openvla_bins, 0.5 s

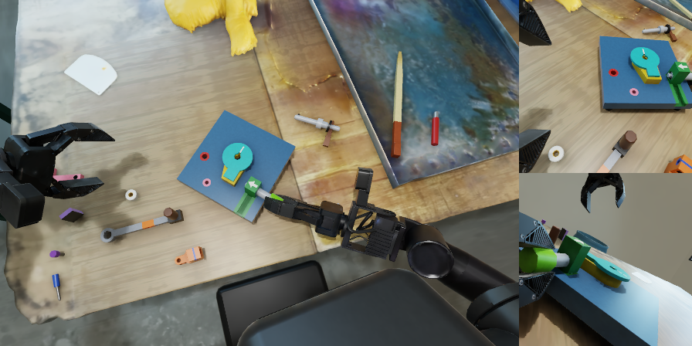R 27 66 660, -94 -24 24, 28 -14 95, 26. L -305 -27 575, 50 -10 86, -39 86 32, 93. Camera 709, 0 -32 -95

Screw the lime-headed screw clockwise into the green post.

127 128 127 67 94 139 0 128 128 128 128 128 128 230
